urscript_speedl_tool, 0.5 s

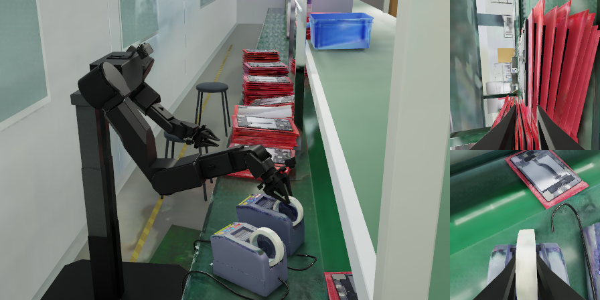R 197 689 1440, 60 71 -38, -54 1 -84, 21. L -37 743 2134, 88 19 -43, -19 98 6, 23. Camera 857, 0 34 94, 100 0 0

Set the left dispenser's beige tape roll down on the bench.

speedl(in_tool([0.089, -0.038, -0.134, 0.07, -0.02, -0.08]), a=5) # right
rq_move(218) # right
speedl(in_tool([0.000, 0.000, 0.000, 0.00, 0.00, 0.00]), a=5) # left
rq_move(193) # left
